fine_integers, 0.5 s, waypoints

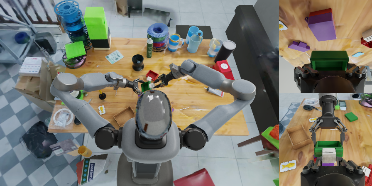R 454 -52 180, -5 70 -71, 100 7 0, 37. L 450 6 142, 7 -86 -50, 100 8 -1, 94. Camera -190 39 1229, 48 2 -88, 2 -100 -1
45431,-5206,18024,-16912,-18126,-6939,3716,45024,573,14180,15066,16423,-8744,9397

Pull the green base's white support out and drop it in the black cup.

45523,-7569,20634,-16882,-18071,-7047,0,45082,594,14175,15061,16411,-8736,5308
